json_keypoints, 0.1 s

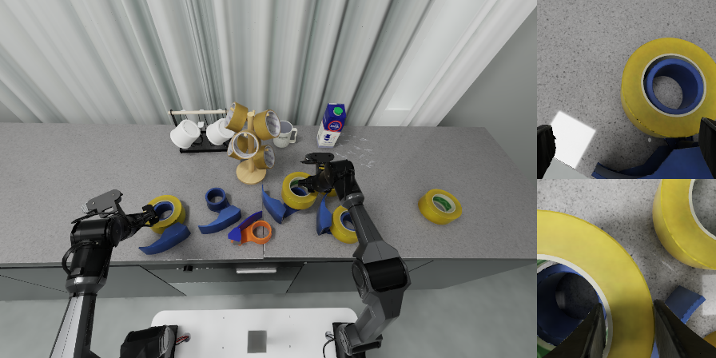R 442 -201 107, 37 2 -93, 1 -100 -1, 28. L 282 358 154, 51 22 -83, 50 -87 8, 99. Camera 0 1 783, 57 -5 -82, -2 -100 4
{"right": {"points": [396.6, -203.3, 218.6, 441.3, -177.4, 107.6, 441.8, -225.2, 107.0]}, "left": {"points": [221.0, 332.0, 254.0, 311.6, 306.4, 158.5, 252.5, 409.6, 149.4]}}

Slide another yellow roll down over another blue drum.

{"right": {"points": [398.3, -199.5, 205.3, 440.1, -182.0, 93.1, 440.4, -214.2, 92.8]}, "left": {"points": [221.2, 332.0, 254.0, 311.7, 306.4, 158.6, 252.6, 409.6, 149.4]}}
